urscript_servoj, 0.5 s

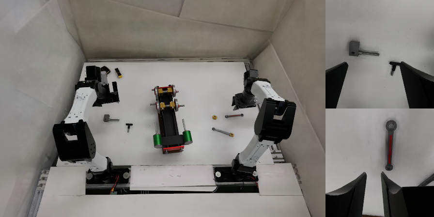R joints -11 103 73 -50 8 75, 351 -363 71, 15 -17 -97, -99 -8 -14, 26. L joints 4 88 71 -46 4 -6, 343 320 145, 46 -3 -88, 13 -99 10, 88. Camera -178 44 953, 51 0 -86, -1 -100 0
servoj([-0.1887, 1.7924, 1.2731, -0.8706, 0.1361, 1.3014]) # right
rq_move(187) # right
servoj([0.0692, 1.5336, 1.2374, -0.7955, 0.0639, -0.0997]) # left
rq_move(19) # left

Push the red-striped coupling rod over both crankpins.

servoj([-0.1922, 1.8201, 1.2928, -0.9757, 0.2415, 1.2844]) # right
rq_move(188) # right
servoj([0.0830, 1.5399, 1.2562, -0.9065, 0.0113, 0.0002]) # left
rq_move(16) # left
